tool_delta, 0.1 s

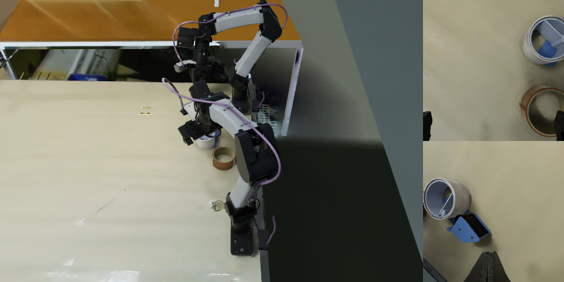R -65 928 1217, -16 87 -46, -43 36 83, 0. L -54 913 917, -26 89 38, 81 -1 58, 90. Camera 1099, 0 72 70, 100 0 0

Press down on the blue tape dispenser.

R498478535518504485500 L531558554489510519500
